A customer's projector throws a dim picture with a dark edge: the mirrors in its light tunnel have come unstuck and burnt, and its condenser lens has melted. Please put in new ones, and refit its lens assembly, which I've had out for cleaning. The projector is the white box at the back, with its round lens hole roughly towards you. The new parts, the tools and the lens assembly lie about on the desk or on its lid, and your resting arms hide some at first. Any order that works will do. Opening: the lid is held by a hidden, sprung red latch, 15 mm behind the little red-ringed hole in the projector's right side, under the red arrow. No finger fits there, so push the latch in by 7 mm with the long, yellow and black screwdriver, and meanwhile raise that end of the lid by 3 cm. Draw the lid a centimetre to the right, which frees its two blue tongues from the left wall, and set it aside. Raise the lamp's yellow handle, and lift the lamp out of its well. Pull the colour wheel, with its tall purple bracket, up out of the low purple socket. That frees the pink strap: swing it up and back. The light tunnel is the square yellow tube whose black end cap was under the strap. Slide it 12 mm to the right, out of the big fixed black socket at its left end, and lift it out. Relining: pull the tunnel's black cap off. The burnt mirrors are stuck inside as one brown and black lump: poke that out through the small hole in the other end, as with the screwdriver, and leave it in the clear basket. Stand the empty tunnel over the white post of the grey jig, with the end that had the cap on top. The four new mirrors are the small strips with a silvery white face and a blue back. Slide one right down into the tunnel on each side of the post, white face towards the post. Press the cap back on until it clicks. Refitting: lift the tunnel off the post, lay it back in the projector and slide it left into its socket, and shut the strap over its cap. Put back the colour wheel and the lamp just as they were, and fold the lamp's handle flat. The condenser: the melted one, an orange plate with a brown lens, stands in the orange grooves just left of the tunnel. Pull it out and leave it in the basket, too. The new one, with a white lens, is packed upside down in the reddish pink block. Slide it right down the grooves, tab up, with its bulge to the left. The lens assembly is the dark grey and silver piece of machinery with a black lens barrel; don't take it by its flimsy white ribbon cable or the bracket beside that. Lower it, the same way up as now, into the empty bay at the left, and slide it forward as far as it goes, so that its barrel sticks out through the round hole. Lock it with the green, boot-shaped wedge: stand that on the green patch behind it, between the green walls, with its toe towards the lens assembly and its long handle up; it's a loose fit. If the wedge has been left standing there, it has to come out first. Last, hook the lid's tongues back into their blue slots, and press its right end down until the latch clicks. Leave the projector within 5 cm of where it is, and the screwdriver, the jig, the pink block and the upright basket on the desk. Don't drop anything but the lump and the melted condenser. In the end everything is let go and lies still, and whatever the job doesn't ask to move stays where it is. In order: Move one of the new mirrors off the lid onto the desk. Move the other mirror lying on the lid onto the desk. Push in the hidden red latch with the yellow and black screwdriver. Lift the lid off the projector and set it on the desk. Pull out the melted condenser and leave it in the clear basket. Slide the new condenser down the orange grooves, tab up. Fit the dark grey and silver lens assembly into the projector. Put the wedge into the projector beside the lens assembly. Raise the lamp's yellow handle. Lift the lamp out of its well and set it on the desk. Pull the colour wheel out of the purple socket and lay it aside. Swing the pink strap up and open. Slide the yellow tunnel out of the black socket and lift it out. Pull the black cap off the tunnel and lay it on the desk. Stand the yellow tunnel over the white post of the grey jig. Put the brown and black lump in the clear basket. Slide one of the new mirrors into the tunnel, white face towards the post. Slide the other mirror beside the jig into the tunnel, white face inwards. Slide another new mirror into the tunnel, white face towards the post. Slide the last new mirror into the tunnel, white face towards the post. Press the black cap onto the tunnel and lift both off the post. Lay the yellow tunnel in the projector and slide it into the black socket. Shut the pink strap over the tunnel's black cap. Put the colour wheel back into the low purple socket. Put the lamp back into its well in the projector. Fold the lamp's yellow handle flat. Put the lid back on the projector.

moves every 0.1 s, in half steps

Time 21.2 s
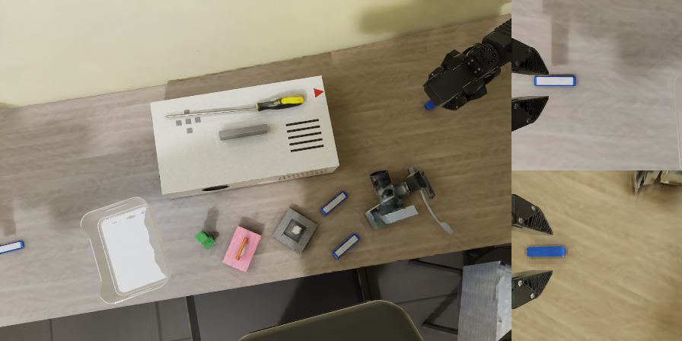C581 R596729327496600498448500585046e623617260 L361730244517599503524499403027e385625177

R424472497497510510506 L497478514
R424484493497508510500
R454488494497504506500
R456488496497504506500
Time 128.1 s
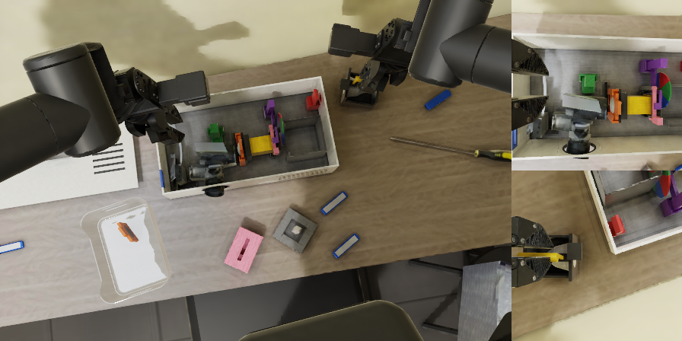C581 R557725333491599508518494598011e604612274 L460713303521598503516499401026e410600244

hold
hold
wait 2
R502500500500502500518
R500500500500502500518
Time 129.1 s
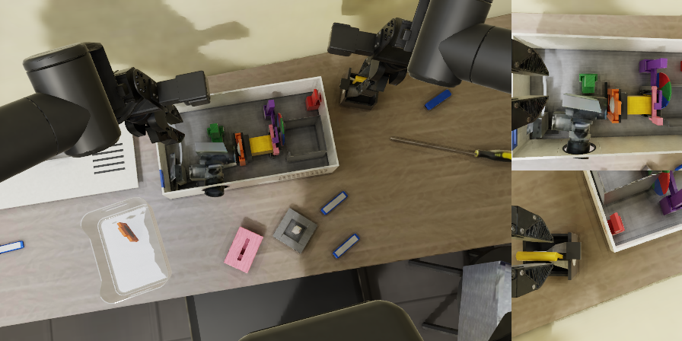C581 R557725333491599508519494598028e604612274 L460713303521598503516499401026e410600244

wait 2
R502484496
R502468496
R504440498
R504424496
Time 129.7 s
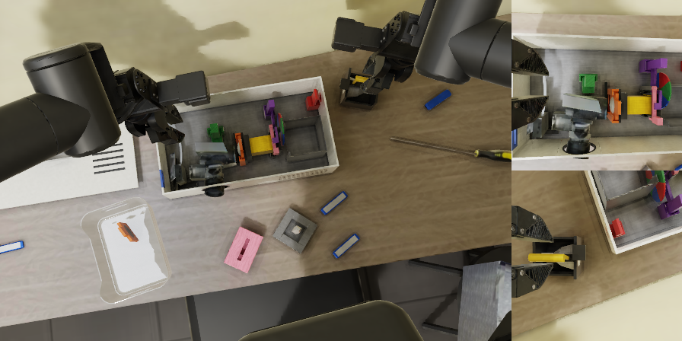C581 R558717332491599507519494598028e606609272 L460713303521598503516499401026e410600244

R482434496501494510500
R461452492500490520500
R445486485498486526500
R433510486499484530500
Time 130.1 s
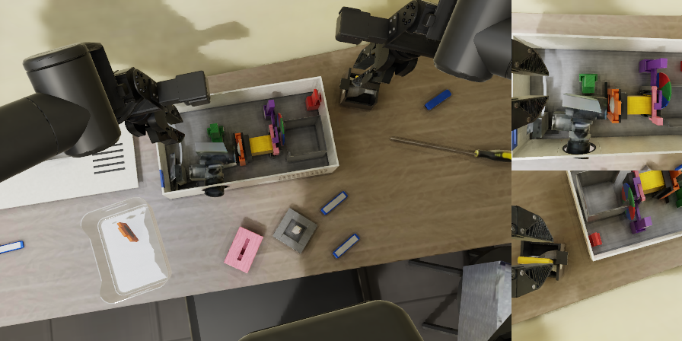C581 R548710331475597506511497599028e611606270 L460713303521598503516499401026e410600244

R459518486498490520500
R463520487496490518500
R443518487498486526500
R461518486498490520500
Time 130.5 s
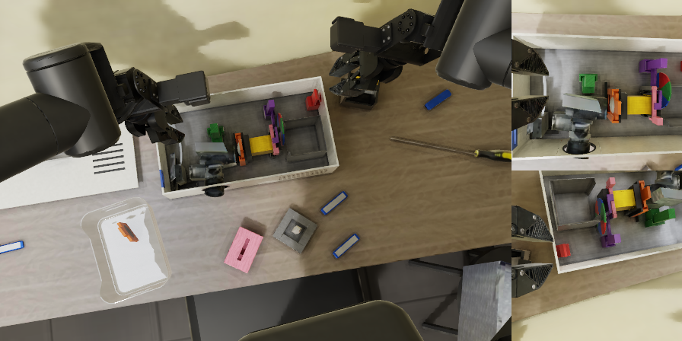C581 R538713328460592502503499600028e612612269 L460713303521598503516499401026e410600244

R463520487496490520500
R443518487498486526500
R461518488498490518500
R467520487497492516500
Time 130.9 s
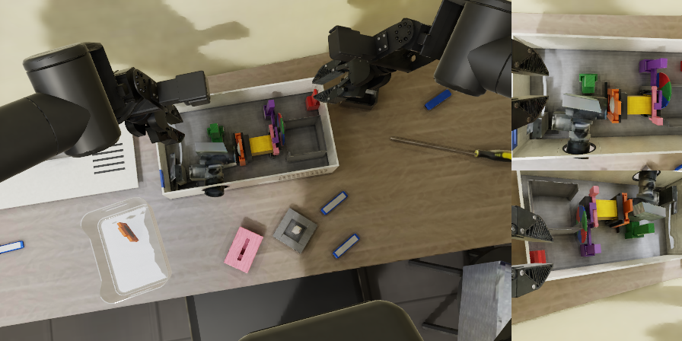C581 R531716326448585498496500600028e612617269 L460713303521598503516499401026e410600244

R457516490498490520500
R457520486498490520500
R477514492499494510500
R482510494499496508500
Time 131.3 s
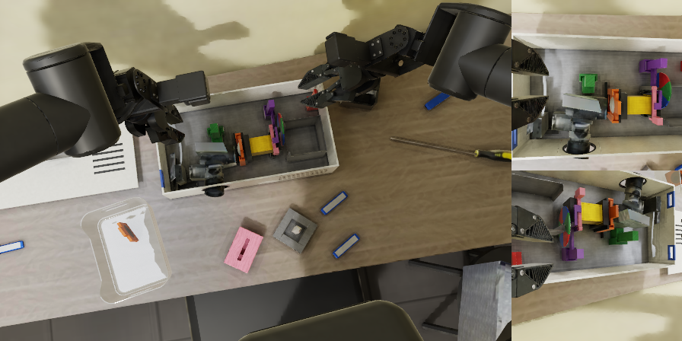C581 R523719324439579494490500599028e610622270 L460713303521598503516499401026e410600244

R476506496499494510500
R479510492497494510500
R480510494499496508500
R484508497499496506500
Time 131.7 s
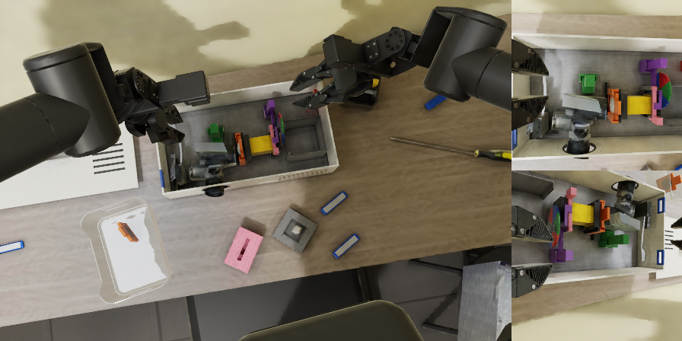C581 R519720323433574491486500599028e608626271 L460713303521598503516499401026e410600244

R486506497499496506500
R486504497499498506500
R486506495499498506500
R488504497499498506500
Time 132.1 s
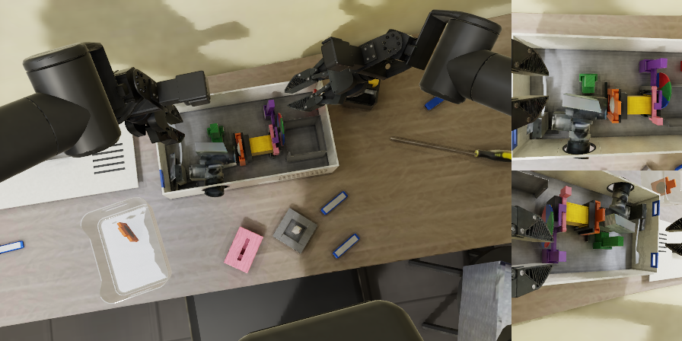C581 R516721323431571489484499599028e607628271 L460713303521598503516499401026e410600244

R494504497
hold
hold
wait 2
R488506499
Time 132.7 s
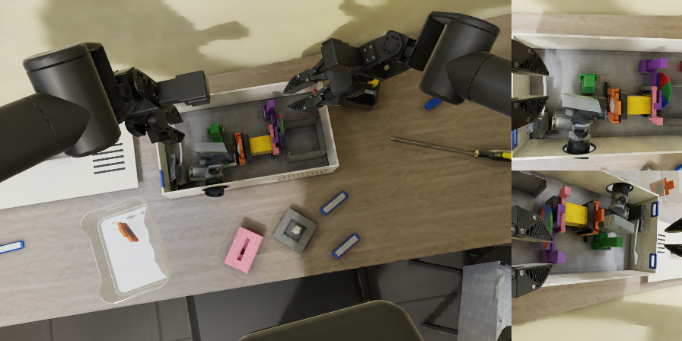C581 R516721322430571489483499599028e606629272 L460713303521598503516499401026e410600244

R480514498
R470526495498500504500
R464534497
R470532493
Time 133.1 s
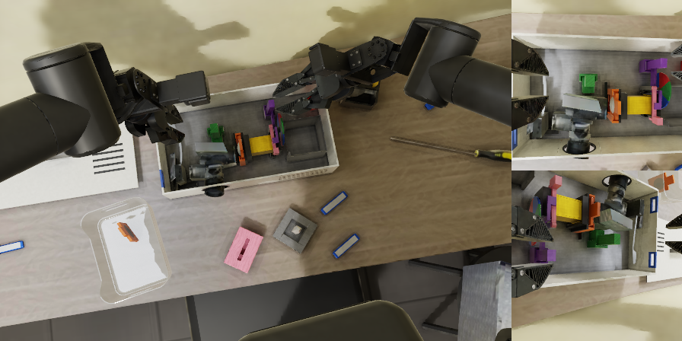C581 R510726322429569488483500599028e602633273 L460713303521598503516499401026e410600244

R478520494
R484516499
R486516499
R492510501500500502473
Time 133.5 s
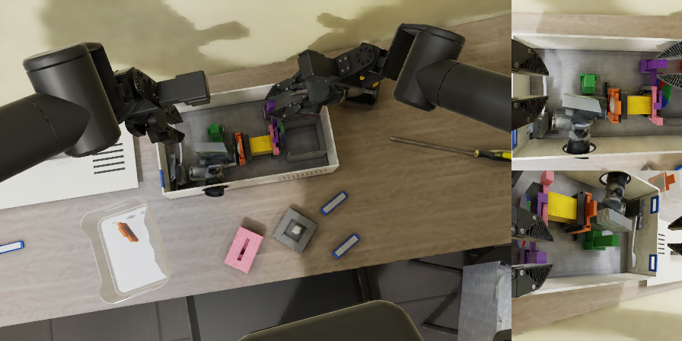C581 R506729321428569488483500599023e599635274 L460713303521598503516499401026e410600244

R499504506500502500473
R502502502500502500482
R502500500500500500486
R502500500500500500486
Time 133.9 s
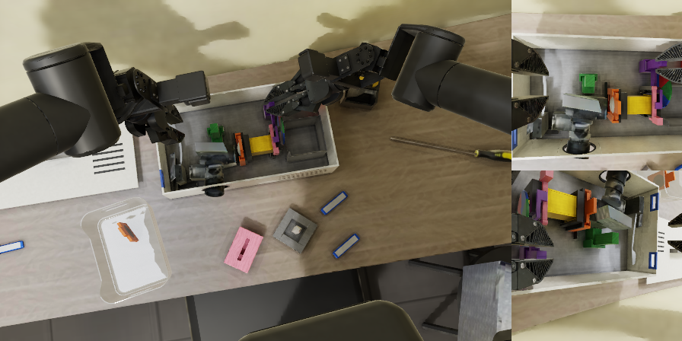C581 R506729321428568488484500599016e598636274 L460713303521598503516499401026e410600244

R502500500500500500486
R502492500
R502484500
R504470500
R504462500
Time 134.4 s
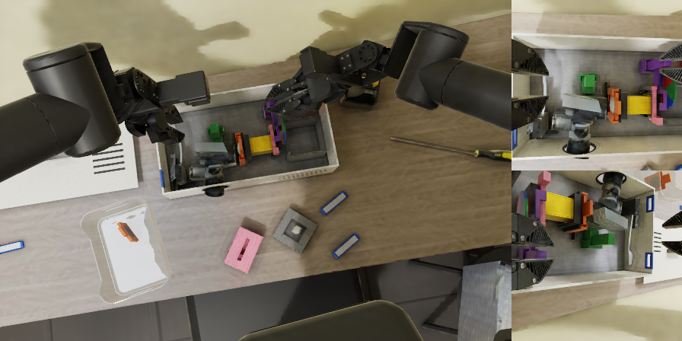C581 R506727321428568488484500599016e600634273 L460713303521598503516499401026e410600244

R504438498
R502418500
R500404504
R498402504
